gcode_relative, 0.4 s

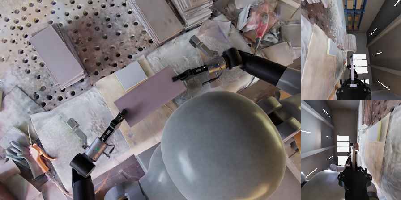R 281 -117 189, 18 98 0, 0 0 -100, 10. L 266 127 188, 40 -92 0, 0 0 100, 10. Camera 134 84 1100, 13 -8 -99, -50 -87 0

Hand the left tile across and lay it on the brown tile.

T1 G91 G1 X0.2 Y-0.3 Z-1.1 A-0.3 B0.0 C0.0 S0.0
T2 G91 G1 X0.1 Y-0.1 Z0.5 A-0.1 B-0.1 C-0.1 S41.7
